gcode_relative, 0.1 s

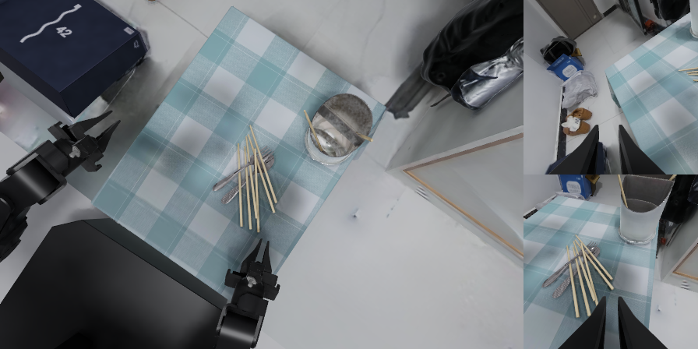R 425 -223 139, 86 21 -47, 26 -97 3, 11. L 479 147 217, 91 -13 -40, -32 -82 -47, 19. Camera 486 -180 936, 8 5 -100, 53 -85 0

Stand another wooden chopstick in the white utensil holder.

T1 G91 G1 X-4.8 Y-0.4 Z-15.2 A-1.1 B3.6 C4.7 S10.8
T2 G91 G1 X-9.1 Y19.8 Z-10.0 A-6.8 B0.5 C4.4 S19.5
